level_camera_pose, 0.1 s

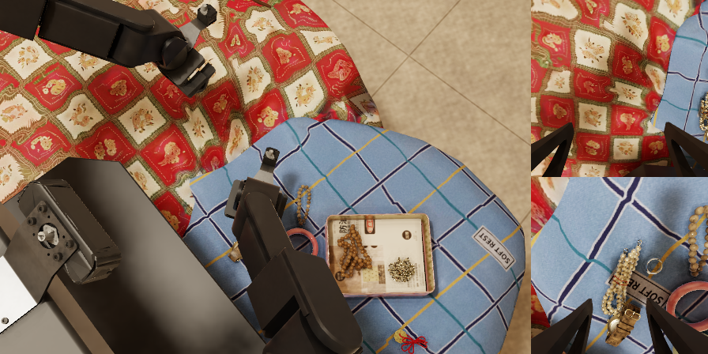R -23 1219 344, -7 99 15, 95 11 -28, 53. L -148 1077 568, 14 98 14, 73 -1 -69, 89. Camera 1285, 0 95 32, 100 0 0
R494805336493599515595511472053 L463769392514598514573499431089

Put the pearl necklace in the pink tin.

R494807335493599514595511471052 L463769392514598514573499431090
